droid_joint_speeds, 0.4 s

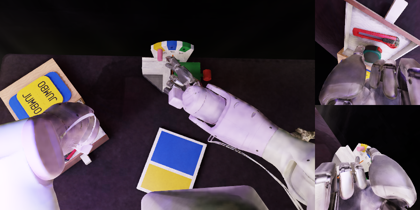R joints 74 -20 -3 65 46 -38 4, 627 22 129, 72 69 0, 0 0 100, 33, tips -57 -73 198, -51 -112 197, -28 -77 100, -9 -79 93, 10 -87 83. L joints 117 -14 -83 88 45 -38 -37, 425 352 48, 3 -11 -99, -29 95 -11, 68, tips -59 58 199, -59 140 200, -23 75 103, -3 77 97, 16 85 87. Camera 172 64 1050, 33 -1 -95, -2 -100 0

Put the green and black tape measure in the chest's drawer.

[0.00, 0.00, 0.00, 0.00, 0.00, 0.00, 0.00, 0.62, 0.000, 0.000, 0.000, 0.000, 0.000, 0.000, 0.000, 0.000, 0.000, 0.000, 0.000, 0.000, 0.000, 0.000, 0.000, -0.03, 0.17, -0.16, -0.03, 0.26, 0.11, 0.14, 0.56, 0.000, 0.000, 0.000, 0.000, 0.000, 0.000, 0.000, 0.000, 0.000, 0.000, 0.000, 0.000, 0.000, 0.000, 0.000]
